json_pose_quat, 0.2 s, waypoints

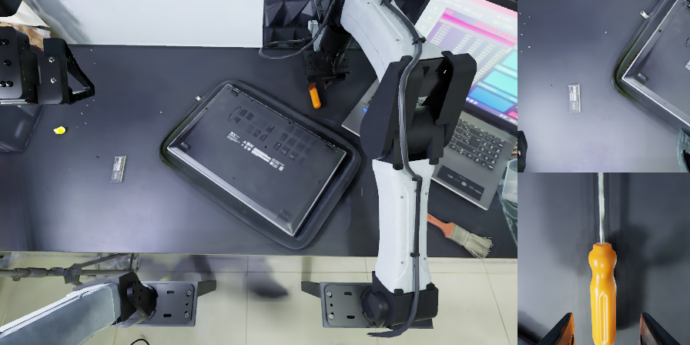R 513 -149 49, 12 1 -99, 13 -99 0, 42. L 274 277 303, 46 0 -89, 2 -100 2, 98. Camera 55 2 557, 38 0 -93, 1 -100 0
{"right": {"position": [0.513, -0.149, 0.049], "rotation": [0.002, -0.996, -0.064, -0.062], "gripper": 0.042}, "left": {"position": [0.274, 0.277, 0.303], "rotation": [0.005, 0.972, 0.013, 0.235], "gripper": 0.098}}

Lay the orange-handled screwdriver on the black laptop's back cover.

{"right": {"position": [0.513, -0.147, 0.027], "rotation": [0.004, -0.996, -0.063, -0.056]}}
